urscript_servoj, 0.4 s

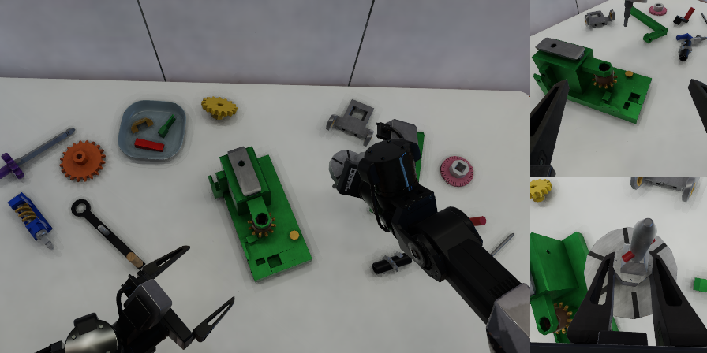R joints 31 99 -81 23 -10 36, 391 -138 164, 70 21 -68, -4 -95 -32, 27. L joints -64 68 -29 -26 19 0, 193 95 203, 69 -69 -22, -71 -71 -1, 97. Camera 71 4 894, 38 1 -93, 3 -100 0
servoj([0.5326, 1.7360, -1.4135, 0.3939, -0.1707, 0.6368]) # right
rq_move(184) # right
servoj([-1.1245, 1.1847, -0.5140, -0.4535, 0.3388, 0.0005]) # left
rq_move(0) # left

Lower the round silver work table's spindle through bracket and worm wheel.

servoj([0.6657, 1.7563, -1.5096, 0.4283, -0.1902, 0.4873]) # right
rq_move(255) # right
